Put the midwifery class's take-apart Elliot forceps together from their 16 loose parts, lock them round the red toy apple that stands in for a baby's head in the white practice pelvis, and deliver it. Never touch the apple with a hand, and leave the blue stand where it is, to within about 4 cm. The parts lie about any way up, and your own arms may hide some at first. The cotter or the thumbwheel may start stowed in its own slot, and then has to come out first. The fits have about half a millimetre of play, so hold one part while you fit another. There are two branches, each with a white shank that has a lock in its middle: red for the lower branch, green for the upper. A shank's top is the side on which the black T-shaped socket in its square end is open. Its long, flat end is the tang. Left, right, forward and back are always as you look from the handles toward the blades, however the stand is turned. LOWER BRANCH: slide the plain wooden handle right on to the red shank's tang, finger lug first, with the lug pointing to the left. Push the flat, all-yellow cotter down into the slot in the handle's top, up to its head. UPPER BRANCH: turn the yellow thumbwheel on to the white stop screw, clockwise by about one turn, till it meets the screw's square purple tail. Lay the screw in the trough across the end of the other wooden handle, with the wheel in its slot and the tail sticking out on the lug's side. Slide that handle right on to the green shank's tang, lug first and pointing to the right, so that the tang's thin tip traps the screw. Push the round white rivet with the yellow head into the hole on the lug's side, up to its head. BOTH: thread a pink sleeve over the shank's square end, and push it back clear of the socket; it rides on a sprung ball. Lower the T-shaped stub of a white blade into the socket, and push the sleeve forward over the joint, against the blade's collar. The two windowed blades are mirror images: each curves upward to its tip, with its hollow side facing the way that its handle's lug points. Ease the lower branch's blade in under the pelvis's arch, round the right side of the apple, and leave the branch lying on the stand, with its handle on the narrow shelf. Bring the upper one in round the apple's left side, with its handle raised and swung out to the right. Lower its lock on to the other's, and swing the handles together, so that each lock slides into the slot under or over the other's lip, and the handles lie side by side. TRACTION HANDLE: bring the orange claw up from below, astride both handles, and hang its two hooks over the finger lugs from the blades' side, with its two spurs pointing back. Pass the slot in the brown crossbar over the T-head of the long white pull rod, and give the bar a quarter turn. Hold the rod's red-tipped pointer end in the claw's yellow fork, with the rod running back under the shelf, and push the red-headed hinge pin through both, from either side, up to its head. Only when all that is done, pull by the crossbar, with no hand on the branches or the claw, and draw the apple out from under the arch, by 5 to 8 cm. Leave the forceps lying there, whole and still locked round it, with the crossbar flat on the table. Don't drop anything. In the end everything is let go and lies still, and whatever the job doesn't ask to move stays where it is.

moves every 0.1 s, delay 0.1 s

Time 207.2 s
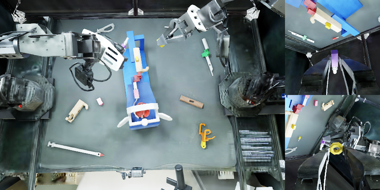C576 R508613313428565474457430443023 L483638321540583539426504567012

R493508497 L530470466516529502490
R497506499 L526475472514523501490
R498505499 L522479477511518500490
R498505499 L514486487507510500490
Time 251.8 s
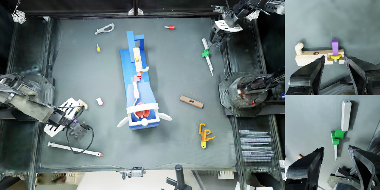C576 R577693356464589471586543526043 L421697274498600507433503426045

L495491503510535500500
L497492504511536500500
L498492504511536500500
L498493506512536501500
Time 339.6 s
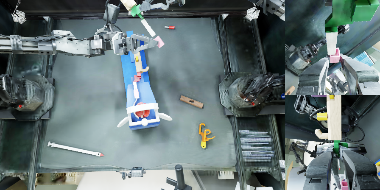C576 R495608337406531484516580558008 L510623320598478499482420443017

R500498499 L499502501
R500498499
R500498499 L499502501
R500498499 L499502501
L499501502
hold
R500498499
hold
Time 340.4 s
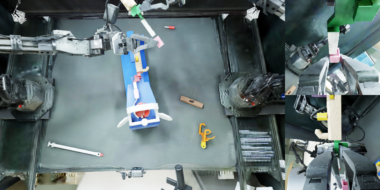C576 R495608337406531484516580558008 L510623320598478500482420443017

R500498499
R500498499
L501504498499500499490
L502508495499501498490
L503508495
L504510496
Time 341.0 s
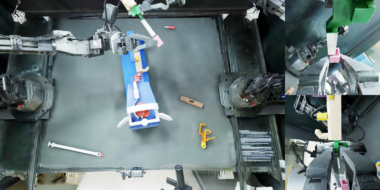C576 R495608337406531484516580558008 L509623320597475500480420444017

L502506500500500501490
L500502503501499501490
L498501505
L496499506
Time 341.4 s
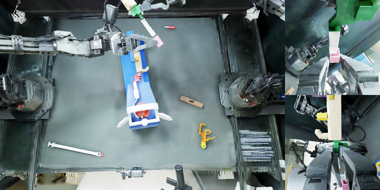C576 R495608337406531484516580558008 L509623321597476500480420444017

L495497507
L495497506
L497498504
L497498505
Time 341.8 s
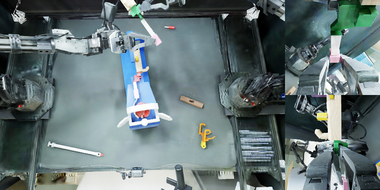C576 R494607336406530484516580558008 L508623322597477499480420443017

L498499505
L498498505
L498498505
L498498505
L498498505
L498497505
L498497505
L499498505
L499498505
L498497505
L498497505
L498497505
L499498505
L498497505
L499498505
L499498505
L499498505
L499498505
L499498505
L499498505
L499498505
L498498504500500500490
L497497502500501501490
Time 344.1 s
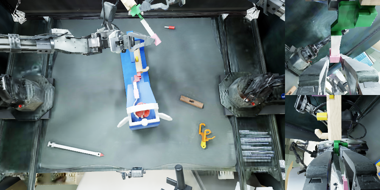C576 R495608337406531483516580558008 L507622322597477500481420443017

L498499499501503500490
R498500499 L500499496502504498490
R498500498 L499499496501503499490
L500500496500501501490
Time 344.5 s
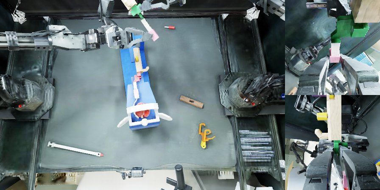C576 R495607337406530484516580558008 L506621325597476498479421442017

L501501495
R499501499 L501501494
R499501499 L502501494
L502501494
